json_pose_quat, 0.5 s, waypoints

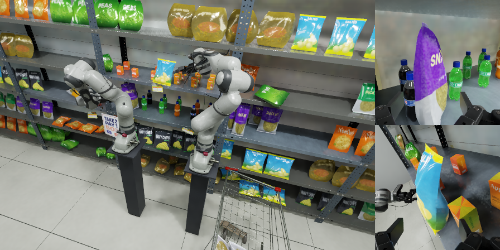R 414 27 889, 22 87 -44, 84 -40 -37, 83. L 378 626 568, 84 -53 -14, -53 -85 0, 83. Camera -1075 -414 1415, 81 18 -56, 26 -96 6
{"right": {"position": [0.414, 0.027, 0.889], "rotation": [0.406, -0.766, -0.366, -0.339], "gripper": 0.083}, "left": {"position": [0.378, 0.626, 0.568], "rotation": [0.183, 0.726, -0.207, 0.629], "gripper": 0.083}}

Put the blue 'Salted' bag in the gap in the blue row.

{"right": {"position": [0.443, 0.103, 0.884], "rotation": [0.419, -0.747, -0.411, -0.313]}, "left": {"rotation": [0.182, 0.726, -0.207, 0.630], "gripper": 0.084}}
